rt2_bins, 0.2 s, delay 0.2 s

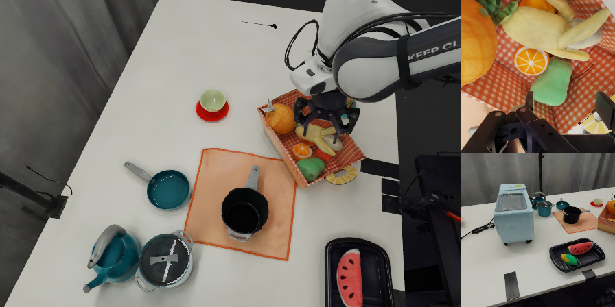R 504 -252 143, -8 24 -97, -94 32 15, 68. Camera 703 135 775, 3 -46 -89, -100 -6 0

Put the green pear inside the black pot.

0 126 135 118 125 140 92 106
